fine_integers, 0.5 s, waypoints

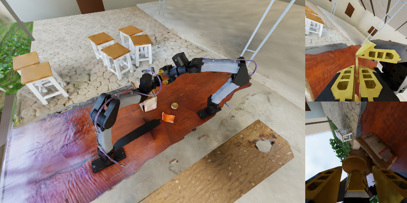R 292 -117 247, 61 54 -59, -59 -19 -79, 61. L 294 -98 247, 53 -84 -12, -64 -49 59, 5. Camera -278 237 806, 56 -27 -79, -44 -90 0
29178,-11750,24726,-18907,11573,-3342,6144,29374,-9751,24714,17930,-3342,10999,459

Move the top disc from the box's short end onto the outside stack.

29182,-11699,24836,-18937,11523,-3350,5129,29278,-9798,24626,17945,-3400,10931,142
